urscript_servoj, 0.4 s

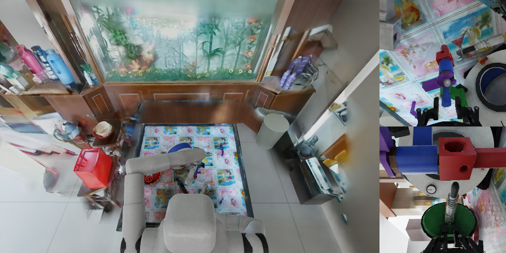R joints 22 23 -83 -97 127 -44 17, 388 94 107, 84 54 0, 0 -1 -100, 10. L joints -105 8 109 -80 13 -35 -61, 468 -41 172, 26 -9 -96, 34 94 1, 28. Camera -72 14 1237, 64 0 -77, 2 -100 1
servoj([0.3906, 0.3979, -1.4561, -1.6971, 2.2177, -0.7653, 0.3002]) # right
rq_move(219) # right
servoj([-1.8281, 0.1452, 1.9013, -1.3954, 0.2332, -0.6100, -1.0698]) # left
rq_move(153) # left

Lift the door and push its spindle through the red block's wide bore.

servoj([0.3878, 0.3944, -1.4549, -1.7050, 2.2165, -0.7673, 0.2966]) # right
rq_move(255) # right
servoj([-1.8229, 0.1417, 1.9047, -1.3947, 0.2385, -0.6032, -1.0669]) # left
rq_move(152) # left
